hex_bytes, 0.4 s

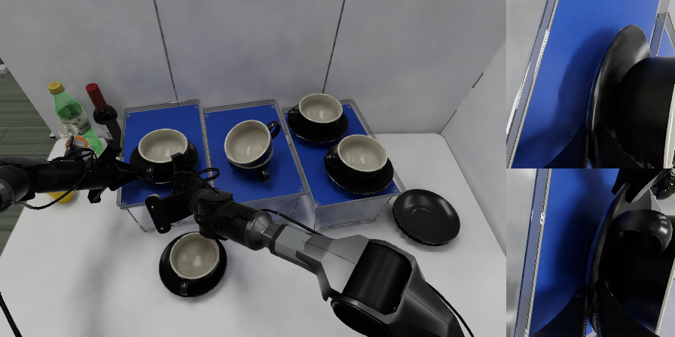R -164 569 414, -47 53 70, -25 -85 47, 5. L -262 564 427, 61 61 51, 50 -79 34, 5. Camera 732, 0 79 61, 100 0 0

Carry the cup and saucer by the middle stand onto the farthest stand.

8227F87F88008177D5CE88167FE7FB80381780ACE8
